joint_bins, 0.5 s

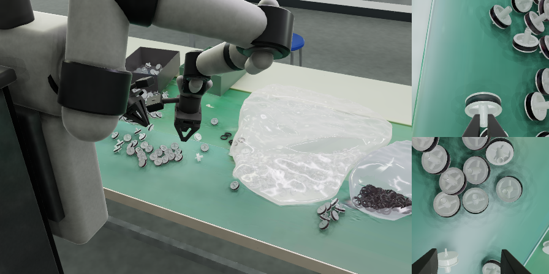R joints -64 41 -88 -104 -2 23 -46, 387 -67 84, 4 20 -98, 89 44 13, 39. L joints -43 44 -63 -78 29 2 -55, 434 89 52, -10 -72 -69, -98 -4 18, 4. Camera -441 -506 692, 76 34 -55, 41 -91 0

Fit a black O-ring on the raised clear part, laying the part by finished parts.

112 94 88 125 82 185 108 109 110 110 112 127 117 181 134 0
